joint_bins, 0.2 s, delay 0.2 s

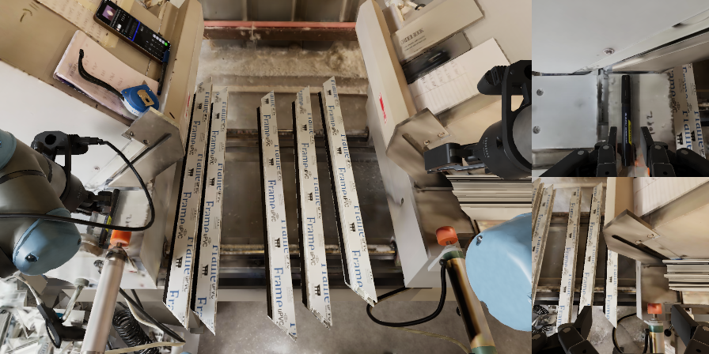R joints -72 -55 -110 -79 84 15, 377 -301 517, 47 2 -88, 3 -100 -1, 87. L joints -51 -67 -127 -63 76 37, 416 328 329, 34 -7 -94, -1 -100 7, 29. Camera 11 8 975, 60 -2 -80, -1 -100 2

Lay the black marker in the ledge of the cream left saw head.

128 128 128 128 128 128 255 127 127 127 130 128 127 86
